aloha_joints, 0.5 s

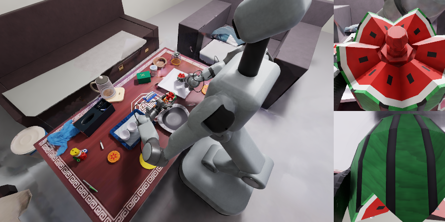R joints -25 39 -52 94 -92 -21 -67, 524 -358 60, 72 -42 -55, 50 86 0, 80. L joints 36 -57 27 -66 -49 -27 66, 390 -37 164, -3 -100 -1, -100 3 5, 80. Camera -49 535 1035, 36 -43 -83, -76 -65 0
[0.633, -0.986, 0.465, -1.153, -0.851, -0.465, 1.158, 0.80, -0.445, 0.686, -0.912, 1.644, -1.612, -0.364, -1.175, 0.80]

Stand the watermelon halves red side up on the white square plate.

[0.633, -0.986, 0.465, -1.153, -0.851, -0.465, 1.158, 0.63, -0.482, 0.701, -0.880, 1.619, -1.633, -0.358, -1.162, 0.63]
